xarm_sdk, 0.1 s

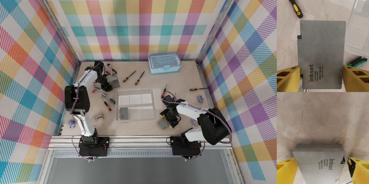R 144 -200 13, -8 11 -99, -80 -60 0, 77. L 400 225 102, 18 -32 -93, -93 -35 -6, 60. Camera -162 6 950, 51 0 -86, 0 -100 -1
right.set_servo_cartesian([144.3, -199.7, 12.8, -179.8, 8.1, -53.1])
right.set_gripper_position(707)
left.set_servo_cartesian([399.8, 225.3, 102.4, -176.4, -21.1, -70.5])
left.set_gripper_position(551)

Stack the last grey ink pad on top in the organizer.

right.set_servo_cartesian([148.2, -195.8, 14.0, -180.1, 8.2, -53.2])
right.set_gripper_position(714)
left.set_servo_cartesian([354.3, 206.3, 126.5, -177.5, -22.0, -48.9])
left.set_gripper_position(429)
